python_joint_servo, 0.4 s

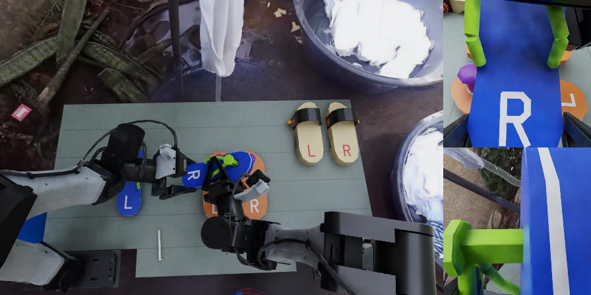R joints 79 111 36 48 67 86, 223 -14 234, 97 16 -18, -7 -52 -85, 49. L joints -31 100 29 22 50 35, 211 60 186, -3 -88 -48, -99 -2 10, 68. Camera 55 3 883, 31 -3 -95, -3 -100 2
right.servo_j([1.372, 1.939, 0.623, 0.830, 1.162, 1.498])
right.gripper.move(0.049)
left.servo_j([-0.533, 1.737, 0.500, 0.386, 0.872, 0.607])
left.gripper.move(0.068)

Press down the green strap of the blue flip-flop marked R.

right.servo_j([1.370, 1.938, 0.626, 0.833, 1.160, 1.500])
right.gripper.move(0.008)
left.servo_j([-0.533, 1.735, 0.496, 0.390, 0.868, 0.607])
left.gripper.move(0.092)
